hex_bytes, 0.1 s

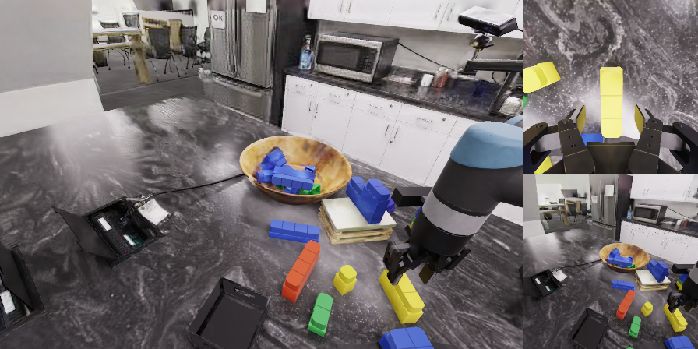R 301 425 285, -1 100 0, 100 1 8, 56. Camera 509, 2 57 82, 100 -4 0

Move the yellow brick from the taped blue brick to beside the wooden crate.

8017FF84380080080057F
